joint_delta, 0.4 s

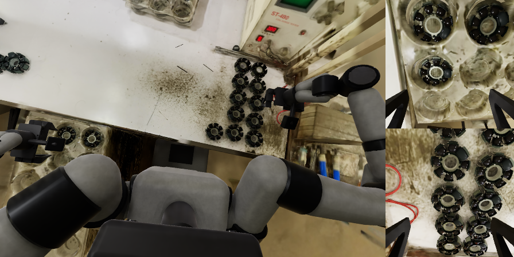R joints -33 91 -23 -116 -32 -75 -58, 380 -331 175, 0 0 -100, 0 100 0, 89. L joints -63 134 -90 -115 -16 -26 -45, 119 484 146, -1 0 -100, -100 -1 1, 89. Torso joints 589. Base. Camera 152 16 742, 15 -6 -99, 13 -99 8

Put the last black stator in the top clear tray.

done
